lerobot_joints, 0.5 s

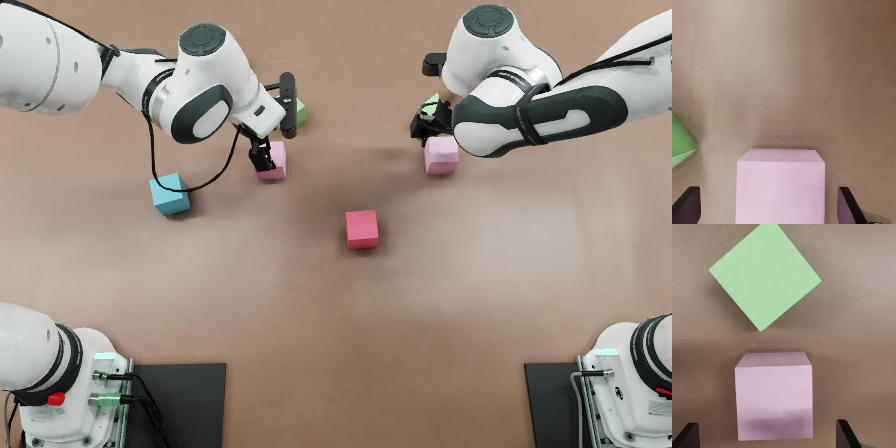R joints 15 15 22 -129 -10 143 46, 424 -195 94, 1 -2 -100, 0 -100 2, 89. L joints -8 21 -29 -131 8 156 46, 431 165 69, 1 -17 -99, -100 -2 0, 89. Camera -98 24 1029, 35 1 -94, -1 -100 -1
{"right_j1.pos": 15.4, "right_j2.pos": 14.9, "right_j3.pos": 21.9, "right_j4.pos": -129.0, "right_j5.pos": -10.4, "right_j6.pos": 143.0, "right_j7.pos": 45.5, "right_grip.pos": 100, "left_j1.pos": -8.2, "left_j2.pos": 21.0, "left_j3.pos": -29.2, "left_j4.pos": -131.3, "left_j5.pos": 7.7, "left_j6.pos": 156.3, "left_j7.pos": 46.0, "left_grip.pos": 99}

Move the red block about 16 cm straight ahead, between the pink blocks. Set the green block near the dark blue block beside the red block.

{"right_j1.pos": 19.4, "right_j2.pos": 10.4, "right_j3.pos": 27.1, "right_j4.pos": -128.4, "right_j5.pos": -6.8, "right_j6.pos": 137.8, "right_j7.pos": 49.7, "right_grip.pos": 100, "left_j1.pos": -11.4, "left_j2.pos": 15.6, "left_j3.pos": -27.1, "left_j4.pos": -125.0, "left_j5.pos": 7.9, "left_j6.pos": 143.7, "left_j7.pos": 28.6, "left_grip.pos": 99}
